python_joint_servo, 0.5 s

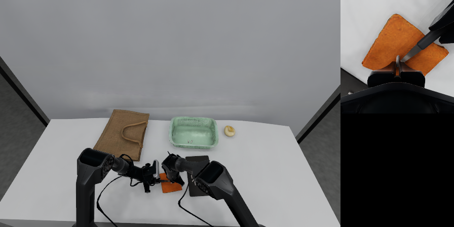R joints 42 138 -89 -5 45 92, 306 2 19, 3 -4 -100, 67 74 -1, 4. L joints -16 125 -46 86 -33 -21, 291 87 40, 10 -61 -78, 99 10 5, 13. Camera -89 -12 989, 67 4 -74, 4 -100 -2
right.servo_j([0.732, 2.417, -1.552, -0.082, 0.783, 1.604])
right.gripper.move(0.004)
left.servo_j([-0.284, 2.188, -0.797, 1.495, -0.579, -0.361])
left.gripper.move(0.013)

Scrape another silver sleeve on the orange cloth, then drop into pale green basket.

right.servo_j([0.731, 2.415, -1.550, -0.081, 0.768, 1.599])
right.gripper.move(0.000)
left.servo_j([-0.291, 2.203, -0.797, 1.485, -0.582, -0.349])
left.gripper.move(0.000)
